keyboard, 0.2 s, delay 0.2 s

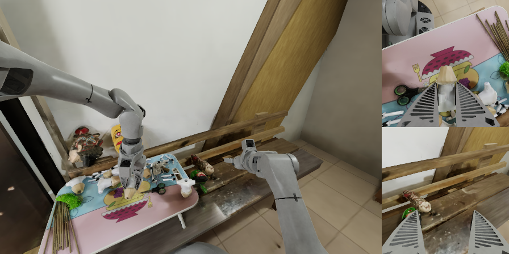R 248 574 628, 0 65 76, 100 1 -1, 119. L -259 557 449, -19 98 -4, -98 -19 -6, 41. Base. Camera 639, 0 50 86, 100 0 0

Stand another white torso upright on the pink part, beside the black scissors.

L> d27 f1 s4 i10 e6 l4 x4
